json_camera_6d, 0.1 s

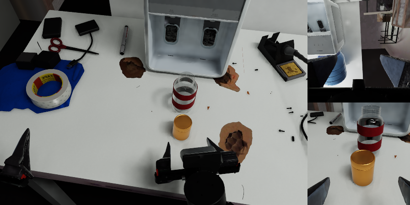R 80 96 590, -11 -59 80, 99 -9 7, 87. L -269 48 467, 21 -80 56, -97 -21 7, 88. Camera 611, 0 -57 -82
{"right": {"position": [0.080, 0.096, 0.590], "rotation": [-0.037, -0.801, -0.597, 0.993, -0.094, 0.066], "gripper": 0.087}, "left": {"position": [-0.269, 0.048, 0.467], "rotation": [-0.060, 0.563, 0.824, -0.975, -0.211, 0.073], "gripper": 0.088}}

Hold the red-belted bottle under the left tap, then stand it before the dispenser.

{"right": {"position": [0.077, 0.089, 0.613], "rotation": [-0.040, -0.804, -0.593, 0.994, -0.095, 0.062], "gripper": 0.088}, "left": {"position": [-0.269, 0.048, 0.467], "rotation": [-0.060, 0.563, 0.824, -0.975, -0.211, 0.073], "gripper": 0.088}}
